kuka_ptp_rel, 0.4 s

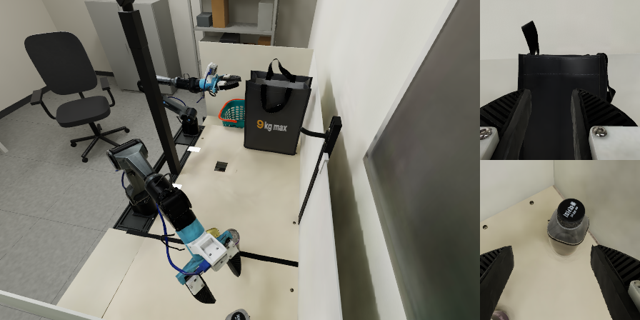R joints -35 100 -89 2 40 -3, 422 -568 206, 56 -38 -73, -55 -84 2, 74. L joints 7 36 -24 32 -24 -30, 283 271 360, 97 -10 21, -9 -100 -3, 35. Camera 500 -743 839, -14 70 -70, 98 20 0

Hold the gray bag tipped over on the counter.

R: PTP_REL {A1 -0.84, A2 2.71, A3 -1.66, A4 -0.19, A5 -1.41, A6 0.53}
R: GRIP(72.3)
L: PTP_REL {A1 3.80, A2 -0.36, A3 0.26, A4 5.23, A5 0.59, A6 -5.48}
L: GRIP(36.0)
